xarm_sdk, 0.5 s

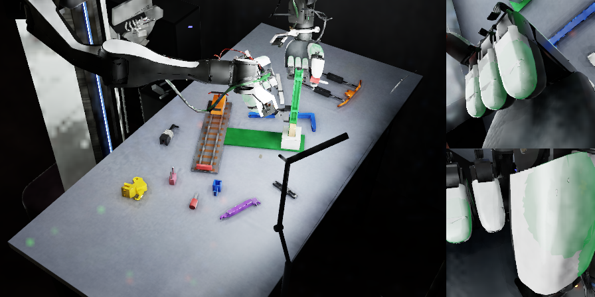R 462 102 132, -11 -6 -99, 42 -91 1, 20, tips 34 94 71, 35 49 76, 22 75 8, 38 73 -4, 53 71 -16. L 565 230 183, 89 -44 -11, -14 -2 -99, 14, tips 28 -92 77, 26 -52 79, 19 -74 16, 36 -73 4, 52 -73 -7. Camera 999 -866 1044, -40 59 -70, 83 56 0
right.set_servo_cartesian([462.3, 102.3, 131.9, 179.3, 7.1, 24.9])
right.set_gripper_position(175)
right.move_thumb(34.2, 94.2, 71.5)
right.move_index(34.8, 49.5, 76.3)
right.move_middle(21.8, 75.0, 8.3)
right.move_ring(38.1, 72.6, -4.4)
right.move_little(53.3, 70.8, -16.1)
left.set_servo_cartesian([565.2, 229.6, 182.8, -96.6, -4.3, -115.7])
left.set_gripper_position(124)
left.move_thumb(28.0, -92.3, 76.6)
left.move_index(26.2, -51.5, 78.7)
left.move_middle(19.1, -73.8, 16.0)
left.move_ring(35.5, -73.3, 4.2)
left.move_little(51.8, -73.2, -7.4)

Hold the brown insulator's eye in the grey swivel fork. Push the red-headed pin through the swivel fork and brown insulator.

right.set_servo_cartesian([462.3, 102.3, 132.0, 179.3, 7.1, 24.9])
right.set_gripper_position(0)
right.move_thumb(34.3, 94.4, 71.5)
right.move_index(34.8, 49.4, 76.3)
left.set_servo_cartesian([542.5, 234.9, 171.6, -97.2, 7.5, -133.1])
left.set_gripper_position(0)
left.move_thumb(28.0, -92.7, 76.8)
left.move_index(26.2, -51.4, 78.7)
